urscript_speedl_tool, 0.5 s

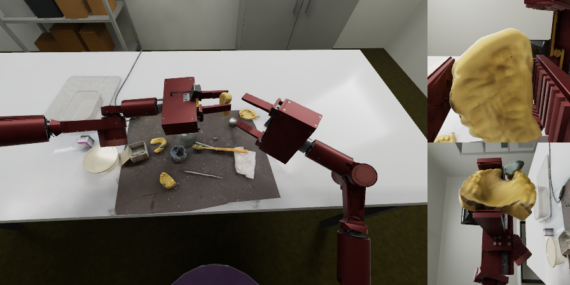R 78 366 325, -82 -5 57, -6 100 0, 92. L 27 356 358, 100 -2 9, 9 0 -100, 41. Base. Head 0 58. Camera 560, 0 84 54, 100 0 0

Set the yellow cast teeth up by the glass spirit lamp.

speedl(in_tool([-0.004, 0.001, 0.017, 0.00, 0.00, 0.00]), a=5) # right
rq_move(0) # right
speedl(in_tool([0.000, 0.000, 0.000, 0.00, 0.00, 0.00]), a=5) # left
rq_move(153) # left
set_base([0.000, 0.000, 0.000])
set_head([0.00, 0.00])
